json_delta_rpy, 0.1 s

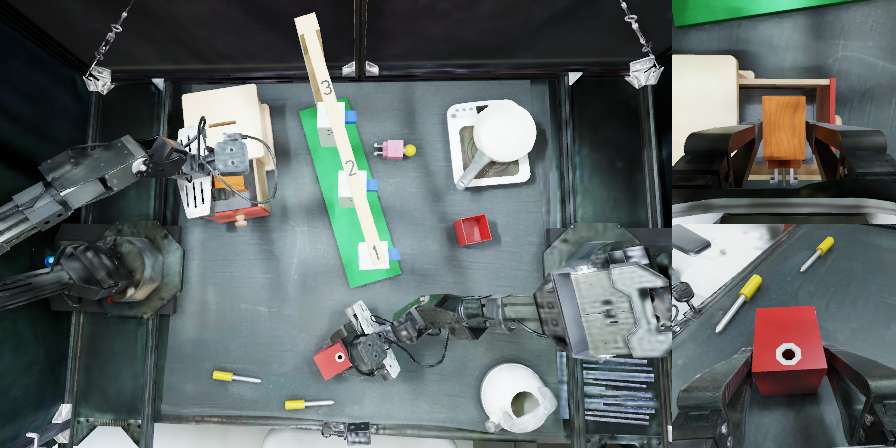R -170 44 31, -47 81 -36, 87 50 -1, 49. L 163 242 133, 5 -32 -95, -99 -15 0, 35. Camera 3 2 851, 11 5 -99, 1 -100 -5

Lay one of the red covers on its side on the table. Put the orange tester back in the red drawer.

{"right": {"position": {"x": 0.5, "y": 0.3, "z": 0.2}, "grip": 0.59}, "left": {"grip": 0.37}}
